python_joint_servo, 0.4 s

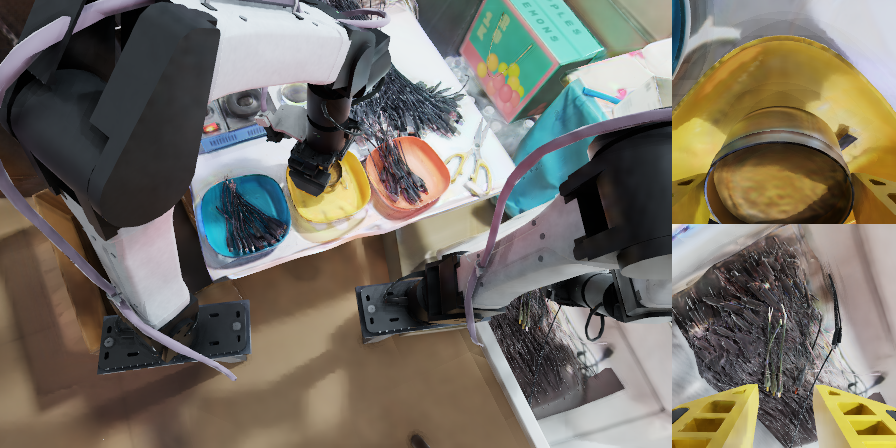R joints -101 93 32 -13 -23 -85, 15 -466 -15, 34 -33 -88, -26 -93 24, 28. L joints -46 107 76 -60 1 -102, 233 -52 63, -1 1 -100, 83 -56 -2, 66. Camera -79 9 567, 38 -13 -92, -14 -99 8
right.servo_j([-1.760, 1.631, 0.556, -0.220, -0.396, -1.480])
right.gripper.move(0.028)
left.servo_j([-0.803, 1.871, 1.334, -1.055, 0.011, -1.777])
left.gripper.move(0.066)

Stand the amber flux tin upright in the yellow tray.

left.servo_j([-0.813, 1.873, 1.254, -0.978, 0.009, -1.788])
left.gripper.move(0.056)
